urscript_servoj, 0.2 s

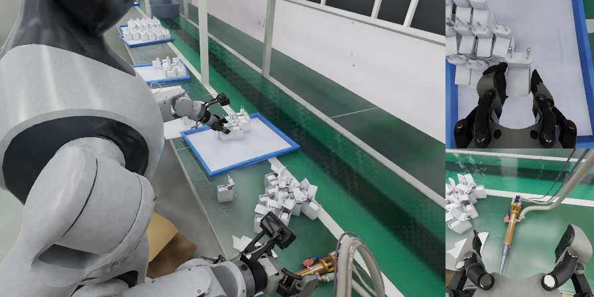R joints -127 -78 97 -135 -79 -5 16, 350 -244 191, 94 14 -29, 16 -99 2, 121. L joints 88 -59 -104 -88 57 -14 -39, 478 478 99, 77 -1 -64, -1 -100 0, 33. Camera 52 -552 768, 30 76 -57, 93 -37 0
servoj([-2.2226, -1.3603, 1.6860, -2.3549, -1.3844, -0.0829, 0.2753]) # right
rq_move(0) # right
servoj([1.5278, -1.0271, -1.8172, -1.5416, 0.9916, -0.2448, -0.6864]) # left
rq_move(185) # left

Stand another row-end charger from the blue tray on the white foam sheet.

servoj([1.5798, -1.0405, -1.8468, -1.5887, 0.9922, -0.2053, -0.6864]) # left
rq_move(223) # left
